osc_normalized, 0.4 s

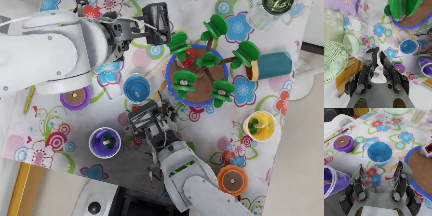R 335 112 59, 65 62 -44, 69 -73 -1, 91. L 451 171 215, 43 -20 -88, -86 -38 -34, 3. Camera 281 65 849, 6 0 -100, 24 -97 2

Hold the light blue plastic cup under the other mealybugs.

[0.097, 0.095, -0.064, 0.000, 0.000, 0.000, -0.52, 0.000, 0.000, 0.000, 0.000, 0.000, 0.000, 1.00]
